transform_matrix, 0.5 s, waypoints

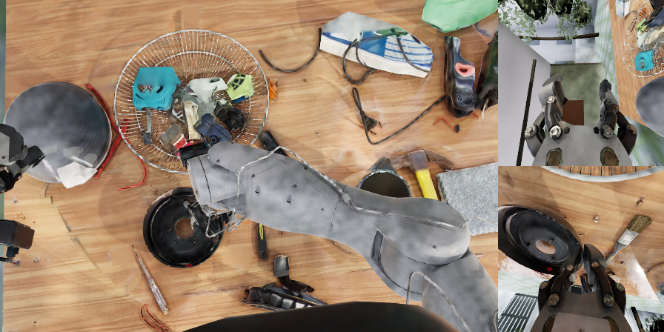R 394 33 51, -2 9 -100, 20 -98 -9, 4. L 474 300 347, 59 -81 0, 0 0 -100, 64. Camera 190 1 1056, 28 -4 -96, -14 -99 0
right matrix: 0.980 0.196 -0.025 0.394 0.198 -0.976 0.090 0.033 -0.006 -0.093 -0.996 0.051; gripper: 0.004
left matrix: -0.806 0.003 0.592 0.474 -0.592 0.002 -0.806 0.300 -0.003 -1.000 0.000 0.347; gripper: 0.064

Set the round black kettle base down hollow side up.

right matrix: 0.981 0.194 -0.024 0.395 0.195 -0.977 0.088 0.033 -0.006 -0.091 -0.996 0.031; gripper: 0.001
left matrix: -0.806 0.003 0.592 0.474 -0.592 0.002 -0.806 0.300 -0.004 -1.000 0.000 0.347; gripper: 0.065
